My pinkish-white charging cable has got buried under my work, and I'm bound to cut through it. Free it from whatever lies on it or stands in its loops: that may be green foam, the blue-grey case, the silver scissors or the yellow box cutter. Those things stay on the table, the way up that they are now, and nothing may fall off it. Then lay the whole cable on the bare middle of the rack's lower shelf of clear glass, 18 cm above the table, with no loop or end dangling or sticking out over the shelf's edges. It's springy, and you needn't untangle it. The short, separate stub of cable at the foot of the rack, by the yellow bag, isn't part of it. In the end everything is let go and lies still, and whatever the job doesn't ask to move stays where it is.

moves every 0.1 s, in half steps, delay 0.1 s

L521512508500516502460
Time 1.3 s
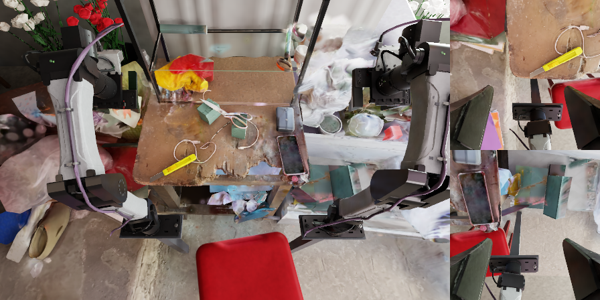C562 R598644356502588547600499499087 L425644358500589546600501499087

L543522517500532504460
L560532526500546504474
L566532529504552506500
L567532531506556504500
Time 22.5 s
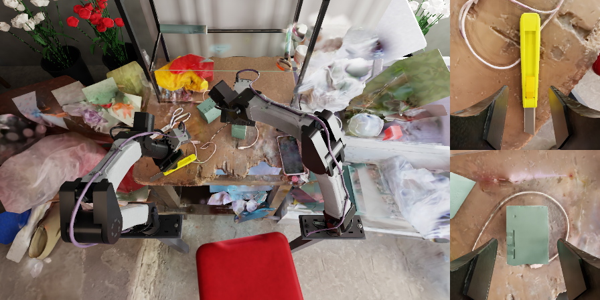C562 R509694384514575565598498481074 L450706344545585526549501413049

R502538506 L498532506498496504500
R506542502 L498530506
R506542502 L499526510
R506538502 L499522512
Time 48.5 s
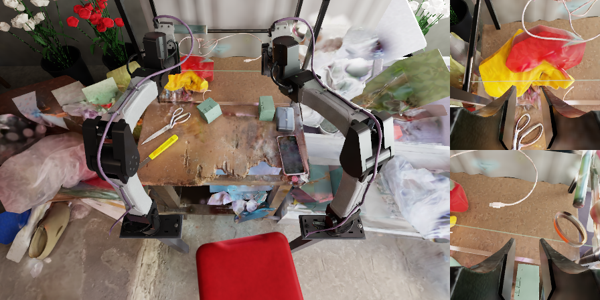C562 R535654418490529595599497511029 L453657424503539592600503496029

R499478492502502506500 L499464484510500495500
R499478492502502506500 L499464484510500495500
R499480492 L499466488508500495500
R500484494 L500476494506500498500
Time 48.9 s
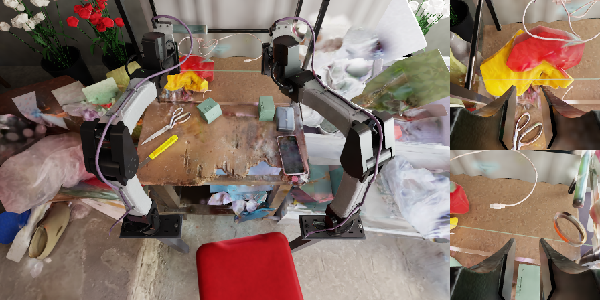C562 R535653417490528595599499511029 L452654422503537593600502496029

R500494496 L500494498
L500506500
R500504500 L500508500
R500504500 L500508500
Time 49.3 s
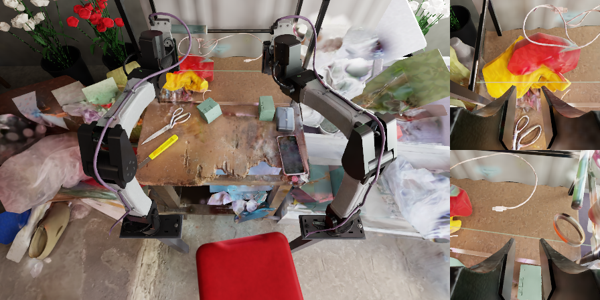C562 R535651417490527596599500510029 L452651422503534594600502496029

R500504500 L500508500
L500508500
L500506500
L500504500
L500504500
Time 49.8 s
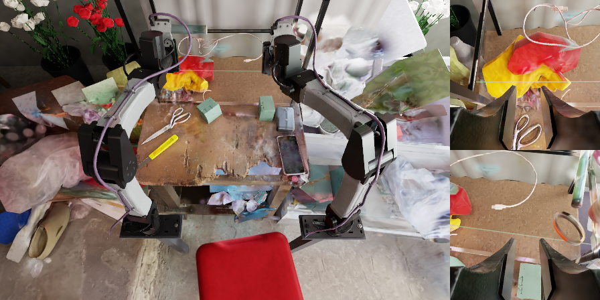C562 R535652416490528596599500510029 L452652422503534594600502496029

L500504500
L500504500
L500504500
L500504500
L500504500
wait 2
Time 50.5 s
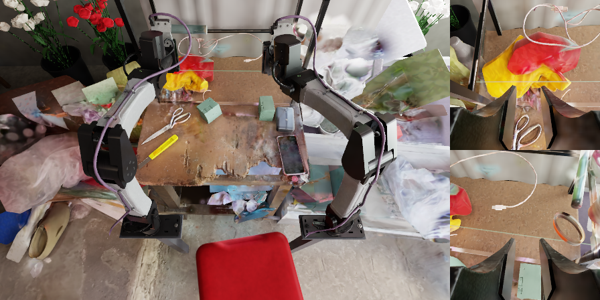C562 R535651416490528596599500510029 L452652422503534594600502496029

hold
hold
hold
hold
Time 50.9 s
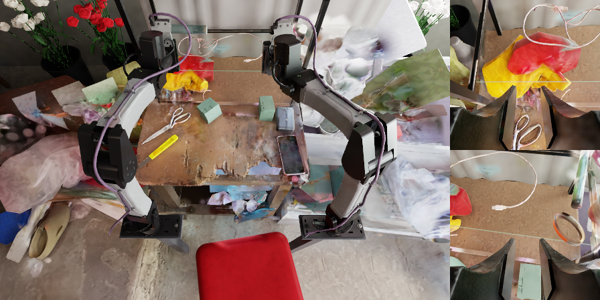C562 R535651416490528596599500510029 L452652422503534594600502496029

hold
hold
hold
hold
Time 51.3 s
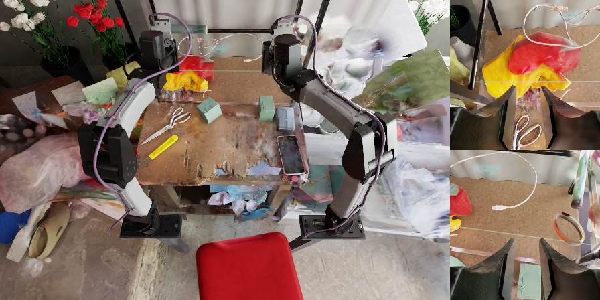C562 R535651416490528596599500510029 L452652422503534594600502496029

hold
hold
hold
hold
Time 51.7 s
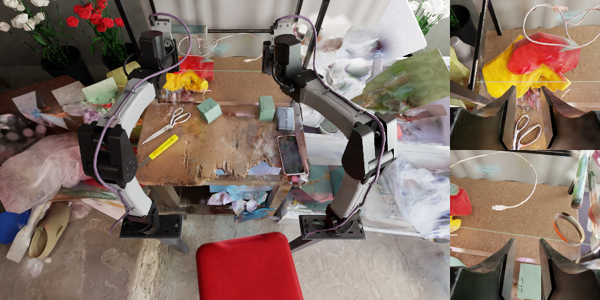C562 R535651416490528596599500510029 L452652422503534594600502496029

done
